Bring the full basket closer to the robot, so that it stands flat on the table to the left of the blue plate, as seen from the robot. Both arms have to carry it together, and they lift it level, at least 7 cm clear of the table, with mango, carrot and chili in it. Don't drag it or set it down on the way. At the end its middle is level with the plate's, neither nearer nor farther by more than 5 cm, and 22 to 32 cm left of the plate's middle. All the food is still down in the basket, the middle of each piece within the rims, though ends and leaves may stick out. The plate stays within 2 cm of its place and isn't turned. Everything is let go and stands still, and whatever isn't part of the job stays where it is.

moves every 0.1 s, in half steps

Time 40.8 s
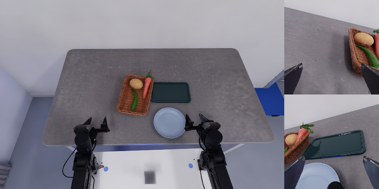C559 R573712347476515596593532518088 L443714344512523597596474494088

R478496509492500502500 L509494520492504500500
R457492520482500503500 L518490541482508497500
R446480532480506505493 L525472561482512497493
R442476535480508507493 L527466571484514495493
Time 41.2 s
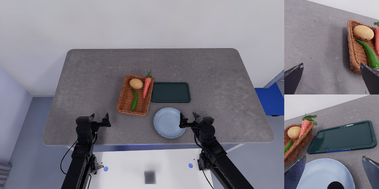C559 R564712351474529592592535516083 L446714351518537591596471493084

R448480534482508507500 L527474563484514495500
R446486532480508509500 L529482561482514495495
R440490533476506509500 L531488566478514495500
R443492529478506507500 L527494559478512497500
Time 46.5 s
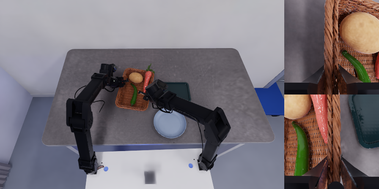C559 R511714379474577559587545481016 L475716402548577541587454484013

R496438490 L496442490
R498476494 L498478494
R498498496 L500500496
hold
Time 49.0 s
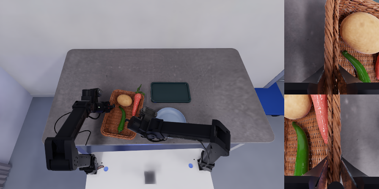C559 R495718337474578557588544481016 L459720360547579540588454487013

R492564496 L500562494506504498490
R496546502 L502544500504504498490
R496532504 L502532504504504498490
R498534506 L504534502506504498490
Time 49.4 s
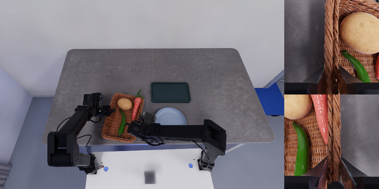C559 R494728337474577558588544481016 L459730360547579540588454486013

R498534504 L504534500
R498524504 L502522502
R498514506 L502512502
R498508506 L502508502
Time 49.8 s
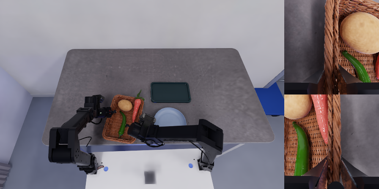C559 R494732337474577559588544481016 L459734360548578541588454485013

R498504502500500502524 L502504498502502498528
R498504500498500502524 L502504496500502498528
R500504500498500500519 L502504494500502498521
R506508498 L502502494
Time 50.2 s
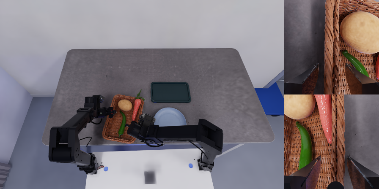C559 R493731337472576559587547482039 L459735360548578541587454485040

R508508498 L502500496
R508510498
R508508498
R514484493500500498510 L488480497500500500510
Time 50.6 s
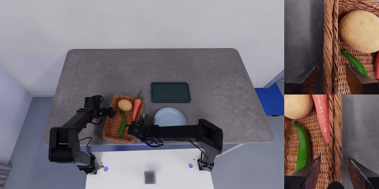C559 R494732337473577558587545481042 L459734360549577541587453484042

R523460487500500500510 L476458495500500500510
R531432475500500500527 L463434488500500500528
R538420466500500498523 L455422478498502500523
R540420462500500498528 L455422472496502500528
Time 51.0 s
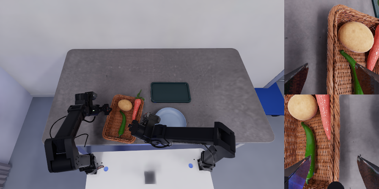C559 R499719332471577557587546481074 L451721359548576543587454485074

R540424464502502498517 L460428466496504500518
R527458479502502496509 L479460475496504500509
R514484495 L497488484
R506500502 L504502492
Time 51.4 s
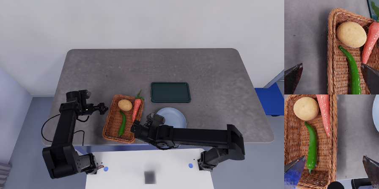C559 R503712328472577557587545481087 L447714356548577542587454484087

R502496502 L502500496
R502496502 L502500496
R502496502 L502500498
R500496502
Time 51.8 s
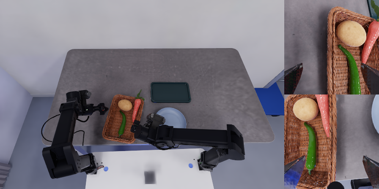C559 R503712328473577558587545481087 L447714356549577541587454484087

hold
hold
hold
hold
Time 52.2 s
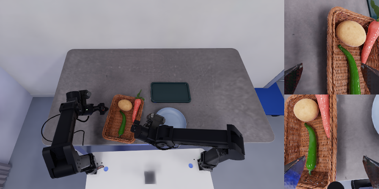C559 R503712328473577558587545481087 L447714356549577541587453484087

hold
hold
hold
hold
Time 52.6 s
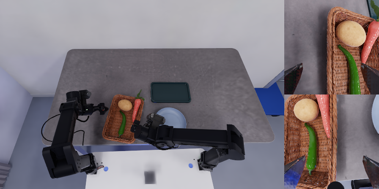C559 R503712328473577558587545481087 L447714356549577541587453484087

hold
hold
hold
hold
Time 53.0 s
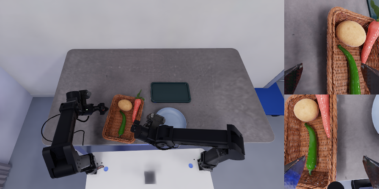C559 R503712328473577558587545481087 L447714356549577541587453484087

hold
hold
hold
hold
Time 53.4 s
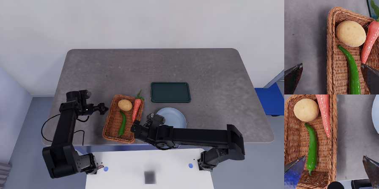C559 R503712328473577558587545481087 L447714356549577541587453484087

done
